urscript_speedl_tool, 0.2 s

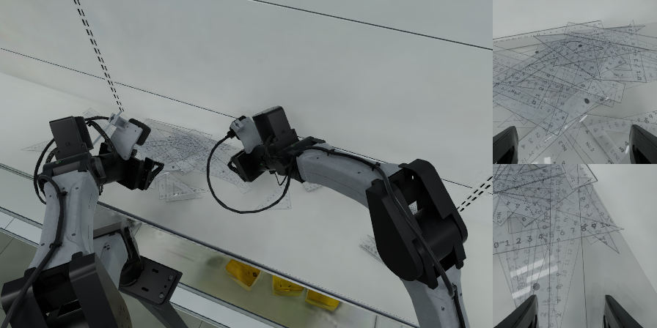R -17 680 489, -55 71 44, 69 10 71, 45. L -224 620 449, 38 65 66, 87 -1 -49, 75. Camera 725, 0 82 58, 100 0 0

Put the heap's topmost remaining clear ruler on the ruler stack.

speedl(in_tool([-0.007, 0.000, 0.007, 0.00, 0.00, 0.00]), a=5) # right
rq_move(137) # right
speedl(in_tool([0.000, 0.000, 0.000, 0.00, 0.00, 0.00]), a=5) # left
rq_move(58) # left
